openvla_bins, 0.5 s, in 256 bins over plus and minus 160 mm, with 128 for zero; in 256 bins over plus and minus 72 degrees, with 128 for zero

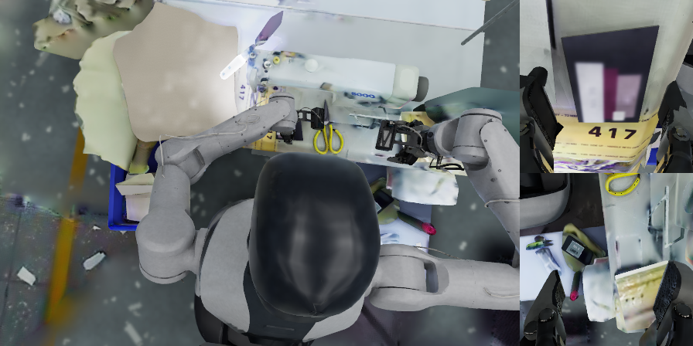R 356 -78 956, -36 -1 93, 23 -97 7, 84. L 104 -151 1251, 18 7 98, -1 100 -7, 86. Camera 1516, -1 -8 -100

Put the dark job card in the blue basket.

128 128 128 128 128 128 178 127 128 136 128 128 128 184
